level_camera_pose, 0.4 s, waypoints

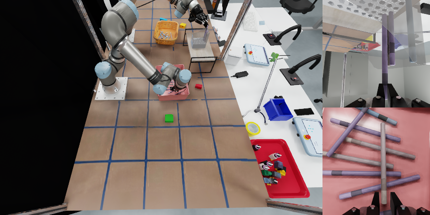R 122 945 697, -8 94 33, 97 0 23, 17. L 361 651 1119, 49 34 -80, 85 0 53, 7. Camera 979, -1 87 49, 100 1 0
R530736424492594533597500523017 L590663530549534420585500553007

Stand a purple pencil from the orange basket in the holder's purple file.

R530737425492594533597500522018 L590664530550534420585500553000
